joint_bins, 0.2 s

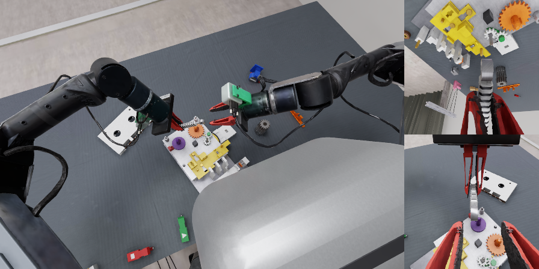R joints 42 128 -36 -41 -39 48, 377 -48 310, 38 79 -49, 90 -43 1, 31. L joints -47 155 -82 -26 71 -134, 409 37 263, -24 -43 -87, 90 -44 -3, 10. Camera 169 76 773, 34 -15 -93, -40 -91 0

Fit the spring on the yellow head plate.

126 133 125 124 126 131 83 128 128 128 129 128 128 0
